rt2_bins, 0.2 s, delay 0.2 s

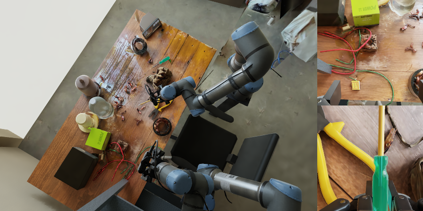R 478 -102 64, 18 -16 -97, 74 -63 24, 19. L 371 307 425, 49 0 -87, 0 -100 0, 88. Camera 326 250 1440, 10 -20 -98, -90 -44 -1

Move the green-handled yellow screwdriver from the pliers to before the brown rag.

0 111 94 133 135 134 137 254 128 128 128 128 128 128 0
